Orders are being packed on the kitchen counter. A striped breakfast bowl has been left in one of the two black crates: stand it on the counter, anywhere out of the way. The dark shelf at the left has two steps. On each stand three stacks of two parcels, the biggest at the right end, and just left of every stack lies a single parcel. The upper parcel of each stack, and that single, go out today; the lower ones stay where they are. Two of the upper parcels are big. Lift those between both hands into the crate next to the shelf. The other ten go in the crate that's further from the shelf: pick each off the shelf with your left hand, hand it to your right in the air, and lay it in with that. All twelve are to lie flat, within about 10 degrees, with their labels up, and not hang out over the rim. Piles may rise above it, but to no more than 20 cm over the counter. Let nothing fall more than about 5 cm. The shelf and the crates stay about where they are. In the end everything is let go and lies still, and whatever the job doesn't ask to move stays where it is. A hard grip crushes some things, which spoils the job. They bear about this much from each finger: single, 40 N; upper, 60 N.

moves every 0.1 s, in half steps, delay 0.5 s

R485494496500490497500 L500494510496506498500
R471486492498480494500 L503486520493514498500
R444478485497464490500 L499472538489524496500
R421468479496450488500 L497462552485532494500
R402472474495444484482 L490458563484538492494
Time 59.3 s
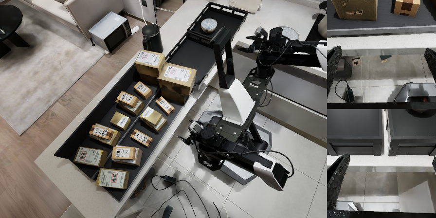C564 R601705449426535557561499579101 L503714314429543555561501579101

R388476465495438481482 L484456568486540491494
R380484468500444480468 L480462570489546488489
R367488453498440481476 L472464566490544490492
R358494432499438483465 L480468566494550489487
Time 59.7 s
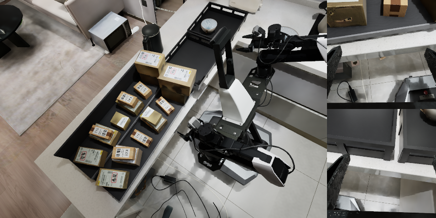C564 R594702446418538544546496589101 L503710320437548561572505569101

R360500438505448484475 L466470554496544491491
R361502430506448488465 L462472546497542490487
R363504428507452490476 L465472544500542490491
R364508427510456493473 L466474538504540492494
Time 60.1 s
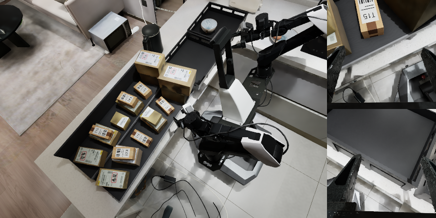C564 R573694440411544509506492600068 L501702334461556573590508543091

R365506424510456497484 L467474535507538492500
R368508425510458500500 L468478534508530491500
R370510425508460501500 L473480533511526492500
R391520432507468502500 L483486533511524494500
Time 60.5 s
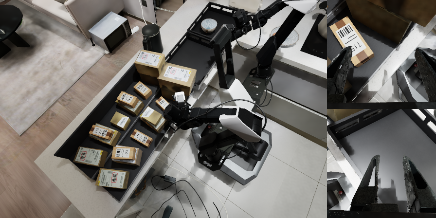C564 R547689428415548479470487594022 L496696345491560580600504508074

R407526437507474502500 L490494533508520494500
R440528448504482499500 L501498527506514495500
R460528457502490499500 L506500521503508498500
R482522476 L504498512
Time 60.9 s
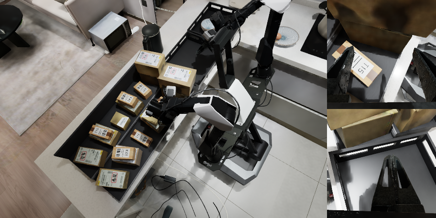C564 R520685413424548457442478578000 L490691352516555582598502480071

R491510492 L505496506
R496502498 L504498502
hold
L503496500
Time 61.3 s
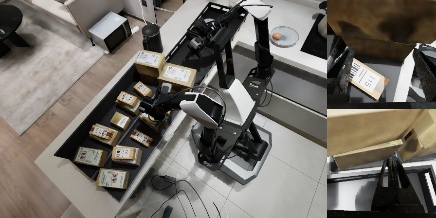C564 R507689403429549449433474569000 L488691357525551582596500471071

L501496502
hold
hold
hold
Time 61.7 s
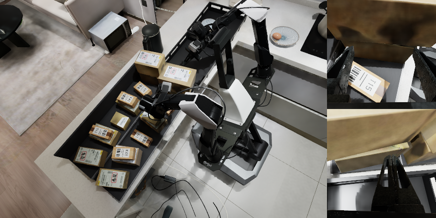C564 R506690401430549448432474568000 L489691358526551582595501470071

R494502489 L507500512500504500500
R489502476 L513502523500506500500
R489502468499498498500 L513500528501506502500
R489504468 L515500526500506500500
R488504474 L513498523502506499500
R490506477500498497500 L510498520
R497506477499496498500 L507498512503502500500
R502506476496494498500 L506498508503504500500
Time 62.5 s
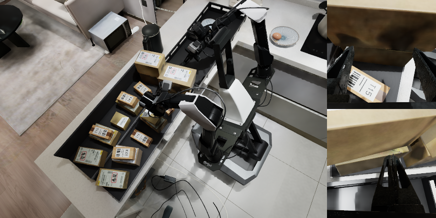C564 R505689398430548448432474568000 L490690362527551581595501468071

R505506476496494498500 L504498505
R505506476496494498500 L504498505502502499500
R505506476498494497500 L505498504
R506506478498494497500 L505498504
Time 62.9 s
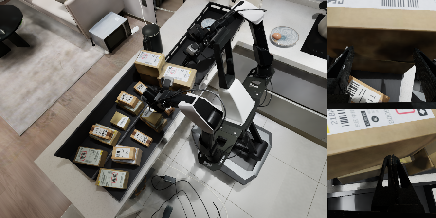C564 R503689394430548447431474567000 L492690366530550581594501465071

R506506478496494498500 L504498505
R506506478497494500500 L504498505
R506504478497494500500 L504498505
R504502479497494500500 L504498505
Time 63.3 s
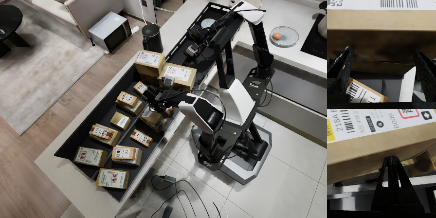C564 R503689394430548447431474567000 L492690366530550581594501465071

R504502479497494500500 L504496505
R503502478496494498500 L504496505
R506490485496494498500 L505482514
R510478493499494498500 L509468521
R519470521 L519462551501506502500
R528466547498496501500 L525462576501506504500
R536468571500496500500 L535466602504508505500
R541474584500496500500 L540476615502510503500
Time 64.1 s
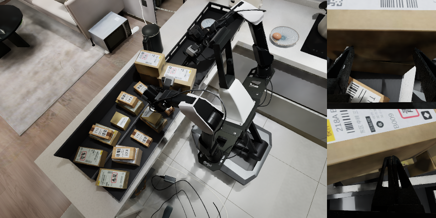C564 R503689394431549447430474567000 L493690366529551581594500466071

R542478591500498500500 L543484623502510503500
R540482593503498500500 L544486625502508503500
R540488593503498500500 L546490623501506502500
R540492593 L548494622500506500500
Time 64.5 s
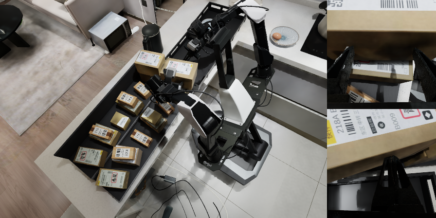C564 R507685405431552449430474567000 L496685377528556578594499466071

R539504591500500500500 L548506622500506500500
R538512589502502499500 L546516621501506502500
R534530582502500499500 L546534613501506502500
R532546576 L547546608500506500500
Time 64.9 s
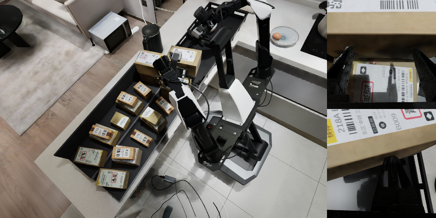C564 R514684426432555452430471566000 L503685398528560575593500464071

R526572561498500497500 L542566591500504500500
R522592549496500495500 L540578580502504499500
R516598528495498496500 L532580561
R511598517493498498500 L527576549506504498500
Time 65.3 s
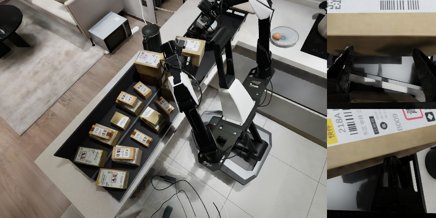C564 R521687446431557455431468565000 L510689418528564572593501462071

R507586500493496498500 L524562535506504498500
R504574492492496499500 L521552527509504498500
R501554484492494499500 L519532521510504497500
R500540480492494499500 L518518517510506497500
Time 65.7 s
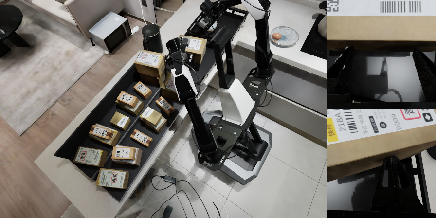C564 R526699458431559458432467565000 L514703430528567569592501462071

R497522480493494500500 L515498516510506497500
R497508477493494500500 L515490514508504497500
R497500477494494502500 L515490514508504497500
R497500477494494502500 L515490514508504497500
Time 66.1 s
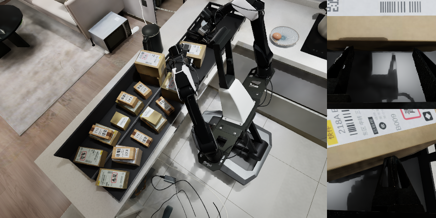C564 R527717462432560458432468566000 L515720434527569568593500462071

R497500477493494500500 L515490514508504497500
R497500477493494500500 L515490514508504497500
R496500478494494502500 L515490514508504497500
R496500478494494502500 L515490514508504497500
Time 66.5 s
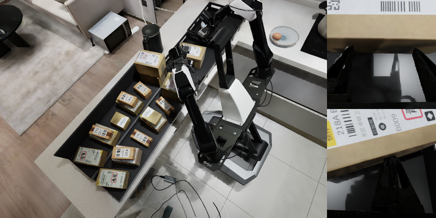C564 R527719462432560459432468566000 L515720434528568568592501462071

R499502496497498500500 L505498504503502498500
R504504512500502500500 L497504492499500498500
R506492521 L489488478
R508482527 L482470466
R495460529497504502500 L468440441504496499500
R483448523492506506500 L455424421507492500500
R460440507487508510500 L444422400507490500500
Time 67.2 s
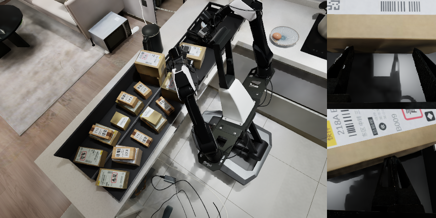C564 R527719462431559458432468566000 L515720434528567569592501461071

R445436494484508509500 L441424392508490497500
R426440468484502512500 L435442381506488498500
R411446452481498515500 L434456377504488499500
R403464435478496511500 L432470374503488498500
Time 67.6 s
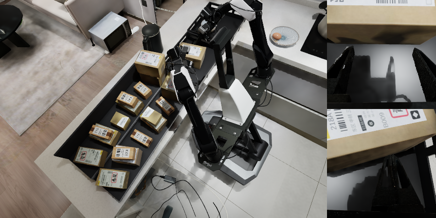C564 R526712466430557458433468567000 L512711424528566570593500462071

R400480431480496507500 L427478377503488498500
R399486426480496507500 L421482399506486495500
R399488426479498509500 L416480423510486493500
R398486429480500510500 L397476457516486495500
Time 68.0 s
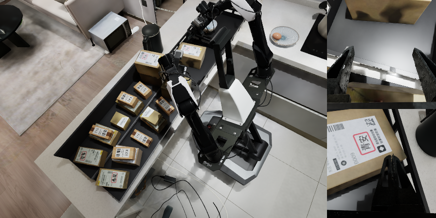C564 R513699462424546454439474574000 L501698402526561575595500468071

R397484430478502511500 L381472482521486494500
R404482433477504513500 L368474505526492498500
R412484434477504513500 L365482514526496498500
R430494440482502509500 L382498520522500499500
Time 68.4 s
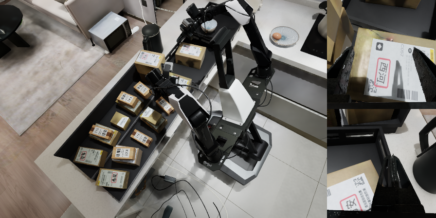C564 R494693449422534448440481578000 L487692382524554580596498472071

R443500445486502508500 L403508521517502499500
R462510456490502503500 L440514523510504500500
R477516463494500502500 L468516524506506501500
R488512481 L488510514
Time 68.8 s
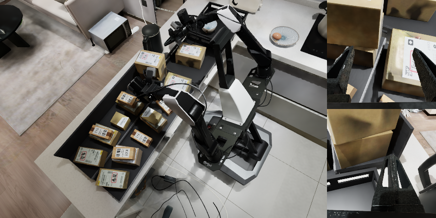C564 R475686437417518447444488582000 L465685382524537590597499475071

R495508494 L495504504
R497504500
hold
hold
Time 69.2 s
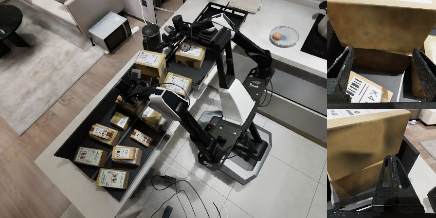C564 R467686428416511447446491584000 L452687386526530592596500473071

hold
hold
hold
hold
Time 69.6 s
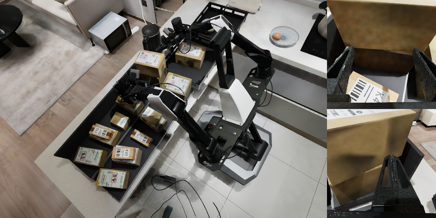C564 R467686427416511446446491583000 L451688387526529592596501472071

hold
hold
R495500486 L502502513500502500500
R489500476500498500500 L507500525500504500500
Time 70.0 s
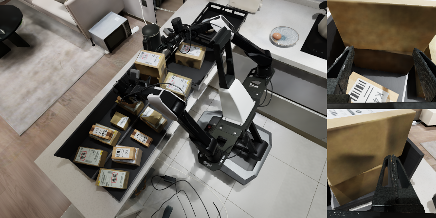C564 R466687427416511447446492584000 L452687387527529592596501472071

R487500467 L511502532500506500500
R487506470 L510504530
R489508473 L508504524500504500500
R492506476 L506502521
R497506472499494498500 L506502515499504498500
R500506467499490498500 L510502513502504499500
R503508468499490498500 L508500511
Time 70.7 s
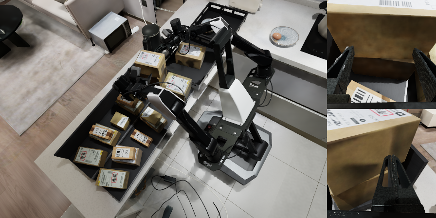C564 R464686423416510446446492584000 L454687392530529591595501469071

R506508458496488498500 L511498512503504500500
R506504458497490500500 L513498510
R507504460497490500500 L512500509
R507504460497490500500 L510500510
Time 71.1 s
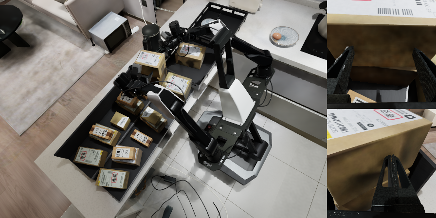C564 R463686420417511446445492583000 L455687394532529590594501467071

R507502460497488500500 L512500509
R505502461496488498500 L510502510
R507504460496490498500 L512502509
R507506460497490500500 L512502509
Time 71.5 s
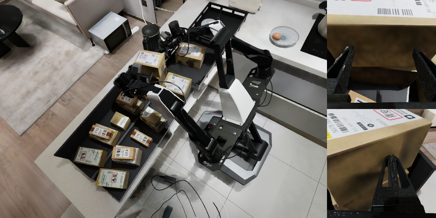C564 R463686420416510446445492583000 L454687395531528591594501467071

R507504460497490500500 L512500509
R507504460496488498500 L510500510
R507502460496488498500 L512500509
R513488465499490498500 L519486515
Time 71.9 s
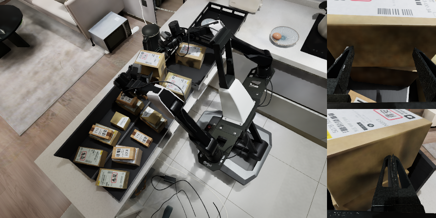C564 R463686420416510446445492583000 L454687395531528591594501467071

R520474470499490498500 L527472522
R541466484499490498500 L547468535
R558462496501490502500 L561466544501506502500
R584464511504490502500 L586472557502508503500
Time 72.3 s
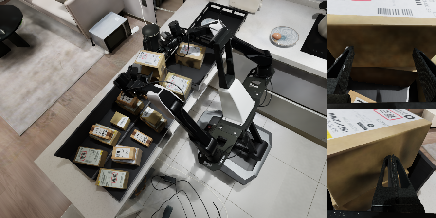C564 R463686420416510446445492583000 L454687395531528591594501467071

R601464524506490501500 L602476568503508500500
R610466529504490499500 L611480574504510502500
R609464535504492502500 L614484574504510502500
R609466535505492504500 L614490574503508500500
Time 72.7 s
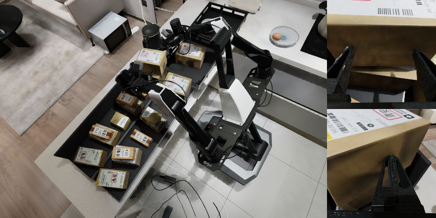C564 R467684424416513448447492584000 L459684399531531590595499468071

R608470536507492502500 L616492573504508499500
R606472537507492502500 L613496573504508499500
R606476540505494504500 L614500574503508500500
R606486540507494502500 L614510574502508499500
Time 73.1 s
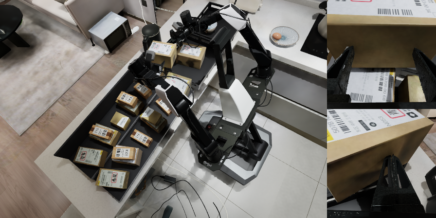C564 R485683436416519449447489584000 L477682411532533589594500466071

R603494543507496502500 L614516574502508499500
R588510533505496504500 L600534565502508499500
R575528526505496504500 L587546555503506500500
R549544508501494502500 L560560540
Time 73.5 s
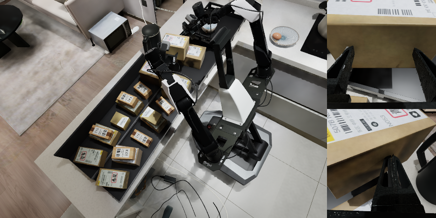C564 R502683447416523451447486583000 L493681421533534588594500465071

R528552494498492501500 L542562526
R514544482497490502500 L525554513
R507536477496490501500 L520542510
R502514476495490504500 L516520508
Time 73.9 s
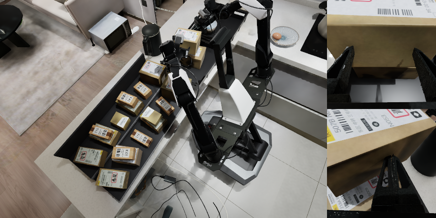C564 R522688460415527454448480583000 L512687434535534587593501462071

R501502474495490504500 L513506508
R501498474494490502500 L513502508
R501498474496490501500 L513502508
R501498474496490501500 L515502506
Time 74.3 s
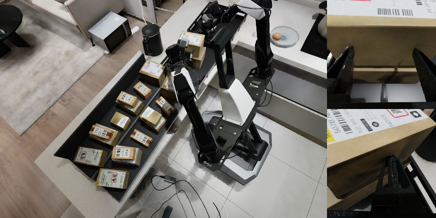C564 R525697462415528455449479583000 L516697437534535587593501463071

R501498474494490502500 L515502506
R501496474494490502500 L513502508
R501498474494490502500 L513502508
R504500489497496500500 L506504501
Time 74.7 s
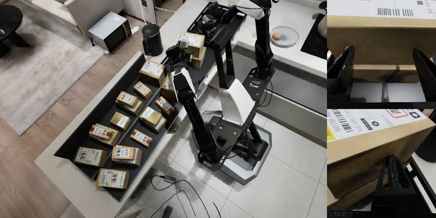C564 R525697462415528455449478583000 L516698437534535587593501463071

R506500505499500498500 L496506495499500498500
R511492517 L481492479496496498500
R513486530500504497500 L468478464496492498500
R513488543504514495500 L429468443488478497500
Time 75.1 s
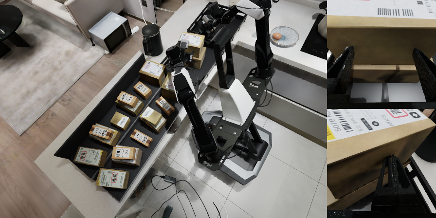C564 R525697462415528455449478583000 L515698437534535587593501463071

R515492544503520490500 L396470429481464495500
R519504548502532486500 L377478415476454495500
R522510551504538485500 L375486409474450495500
R527518549504542485514 L379492401475448494505
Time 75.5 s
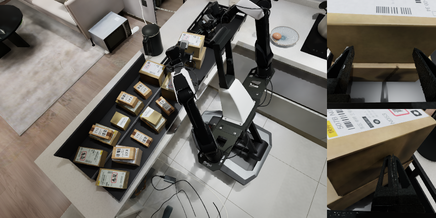C564 R527697464415528455449481584000 L514696434535535587593500463071

R530522550502546486511 L383494395475446494505
R537522552503546488523 L388498389476446495509
R540520555503546488516 L391498389479446496507
R539516561502546486523 L388498389479444496510
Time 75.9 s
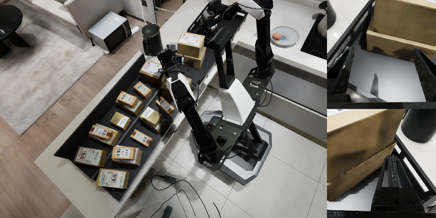C564 R529698474411537473465484592000 L493692419512548587599491491071

R537512562502546486516 L387498390480444497507
R537510562502546486512 L385490394484444499506
R538508557502546489505 L383486393486442501500
R535508549501540492500 L391484392485442504500
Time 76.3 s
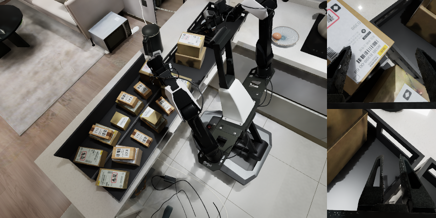C564 R535704486412547504496485599025 L471691398484562577595488529080

R531508541502534493500 L398484392485442504500
R527514532502528493500 L419494406488452501500
R524520525502524496500 L436504418491460502500
R515526514500516497500 L459518443494472502500
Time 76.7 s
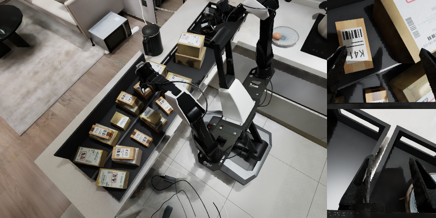C564 R542706497421554530525483595044 L452692380463571560579491560089

R509532506500508497500 L476524465496482501500
R503524500 L489518483497492500500
R503514498 L494510492
L496502495
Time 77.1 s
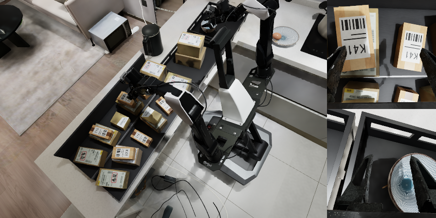C564 R547707506433556549546480586045 L435689360444574538554498584089

L498502497
L498502497
L498504497
L498502497
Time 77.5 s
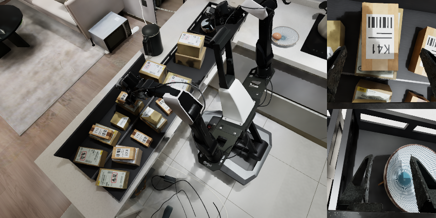C564 R549712508437557553551479583045 L431691355440574530545500589089

hold
hold
hold
hold
R501516502 L500518500
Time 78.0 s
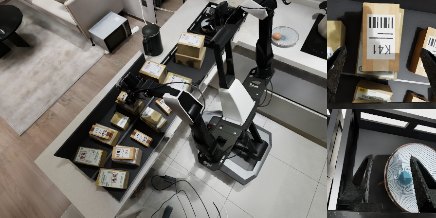C564 R549712507437557553551479583045 L430691354440574530545500590089

R502532503 L502536499
R506554505 L505554496
R509566506 L505560496
R511560504 L506552498500500500480
R509548506 L504540499500500500480
R505526504496500498460 L503520500499500498460
R505512504497500500460 L501508502499500498460
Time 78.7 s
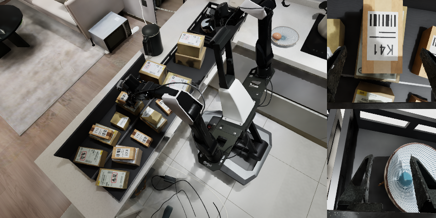C564 R549715508436556553551478583045 L430697354439574530544500590089

R504504502500500500470 L501500502500500500460
R503504500500500500490 L501502502500500500460
R504504502499500498494 L501500502500500500460
R504504502499500498494 L501500502500500500460
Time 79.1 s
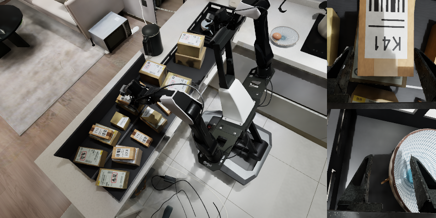C564 R550724508437557552551479584031 L430705354439574529544501590057

R502502503502502499494
R498486504 L501474502
R494468505 L502450503500502500490
R476444511502502499494 L511440514498510501490
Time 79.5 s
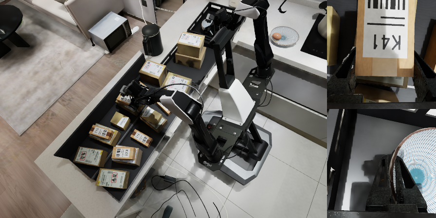C564 R550724508436557552550480584007 L430705353439574529543501590056

R458420517506502501494 L518434527501520504490
R428402524512502503494 L541446547498536507490
R415402524512502503494 L557458562494548509490
R406416521511502504494 L576466573494558509490
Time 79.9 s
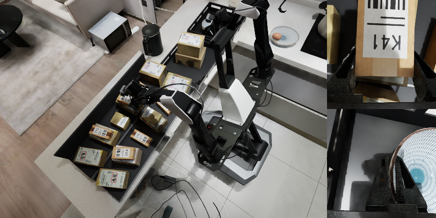C564 R551724509438559551551480584007 L431703353441576527543501590056

R403430521510504503494 L582468576496562511490
R398456517507502502494 L588466576497562512490
R395474517504500505494 L592468575498562511490
R396500516501502504494 L594466577500564513490
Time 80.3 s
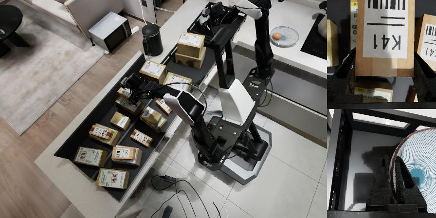C564 R542712513443561555553476581007 L437694360444575537562507578056

R398518515498502504494 L592460578501564514490
R403532508496504505494 L591460577502564516490
R414540505495506504494 L590464572502564516490
R427548500495506504494 L588472563502562516490
